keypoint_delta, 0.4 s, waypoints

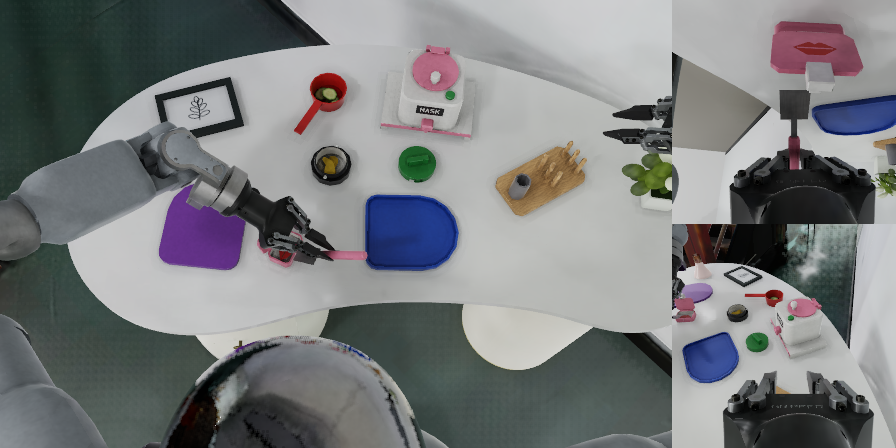R 426 901 545, -66 64 40, 51 0 86, 35. L -11 1055 390, 81 48 -35, 38 3 93, 14. Camera 1143, 0 92 39, 100 0 0

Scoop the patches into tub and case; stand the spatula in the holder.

R500500500498500496503500504 L500509492521452510538447534
